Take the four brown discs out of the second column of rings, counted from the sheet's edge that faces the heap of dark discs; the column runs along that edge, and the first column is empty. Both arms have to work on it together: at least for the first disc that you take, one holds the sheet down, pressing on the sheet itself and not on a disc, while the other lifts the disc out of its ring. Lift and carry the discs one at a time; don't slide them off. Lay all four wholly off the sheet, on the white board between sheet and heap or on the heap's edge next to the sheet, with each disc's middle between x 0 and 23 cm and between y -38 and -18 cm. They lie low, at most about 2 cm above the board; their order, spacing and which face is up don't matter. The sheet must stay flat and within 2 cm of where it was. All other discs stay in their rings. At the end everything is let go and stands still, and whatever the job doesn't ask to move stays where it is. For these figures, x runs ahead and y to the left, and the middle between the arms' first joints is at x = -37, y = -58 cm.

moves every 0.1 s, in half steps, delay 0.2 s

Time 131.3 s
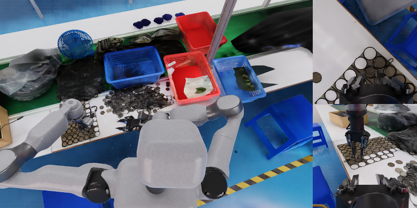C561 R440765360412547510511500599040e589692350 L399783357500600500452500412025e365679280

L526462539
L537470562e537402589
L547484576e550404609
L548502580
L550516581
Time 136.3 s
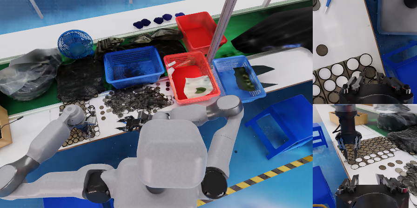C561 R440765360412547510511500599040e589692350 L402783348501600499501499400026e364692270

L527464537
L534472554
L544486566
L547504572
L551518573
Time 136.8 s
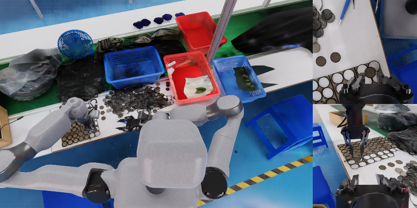C561 R440765360412547510511500599040e589692350 L410776359502600500501500400026e367676283

L539528551
L525530532
L512528512e519488535
L507520505e515486523
L502510500500500502516
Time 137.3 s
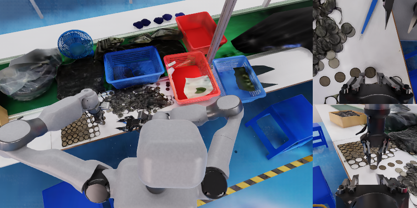C561 R440765360412547510511500599040e589692350 L418782370502600500501500400026e374664302

L504504501500500500516
L504502499500502500512
L504502499
L504502499
L506500501
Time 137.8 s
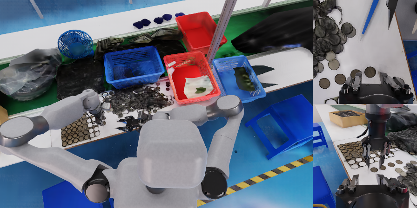C561 R440765360412547510511500599040e589692350 L418783370500600500500500400040e376662304

L504500501
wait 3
L502488500
L500476500
L489448504
L479426507
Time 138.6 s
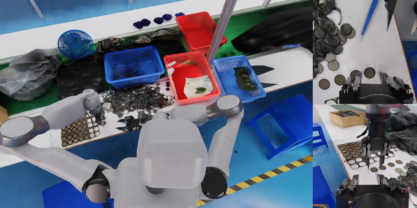C561 R440765360412547510511500599040e589692350 L419781370501600500500500400040e376661303

L465420515
L456426519e501472468
L461450516e505474479
L470468511
L484488501
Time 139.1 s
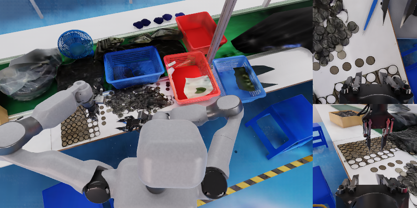C561 R440765360412547510511500599040e589692350 L412765373501600500499500400040e375657297

L492496501
L496500497
hold
hold
hold
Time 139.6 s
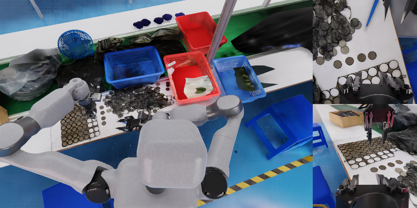C561 R440765360412547510511500599040e589692350 L410763373501600500500500400040e376656295

hold
hold
hold
hold
hold
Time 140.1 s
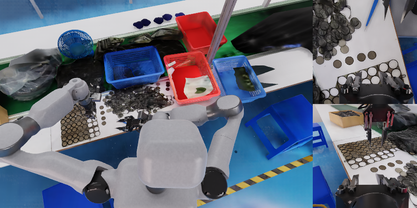C561 R440765360412547510511500599040e589692350 L410763373501600500500500400040e376656295

hold
hold
hold
hold
hold
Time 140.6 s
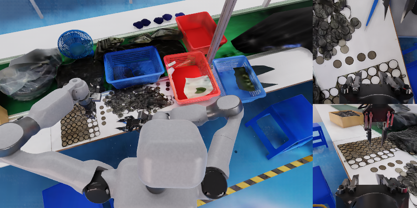C561 R440765360412547510511500599040e589692350 L410763373501600500500500400040e376656295

done
